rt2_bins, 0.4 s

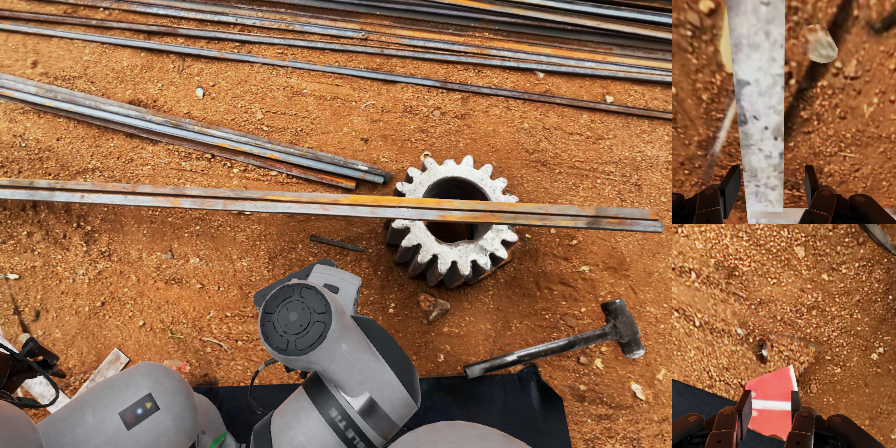R 175 13 77, 3 -8 -100, 57 -82 8, 35. L 35 481 12, -11 -25 -96, 89 -45 2, 57. Camera 112 -5 860, 33 5 -94, 16 -99 0

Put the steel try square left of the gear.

0 128 128 128 128 128 128 255 128 128 129 129 129 128 245
